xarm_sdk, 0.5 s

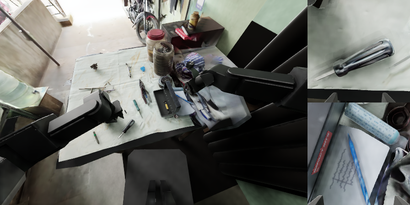R 557 -171 153, 35 25 -91, 57 -82 0, 56. L 399 204 110, -6 -18 -98, 47 -87 13, 35. Base. Camera 220 25 580, 50 0 -87, -1 -100 -1
right.set_servo_cartesian([557.2, -171.4, 152.5, -179.8, -25.1, 34.8])
right.set_gripper_position(478)
left.set_servo_cartesian([399.2, 203.8, 109.7, 172.3, 7.7, 27.4])
left.set_gripper_position(298)
base.move(0.0, 0.0, 0.0)

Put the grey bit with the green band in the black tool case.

right.set_gripper_position(491)
left.set_servo_cartesian([373.2, 251.2, 103.2, 174.7, 9.8, 30.0])
left.set_gripper_position(303)
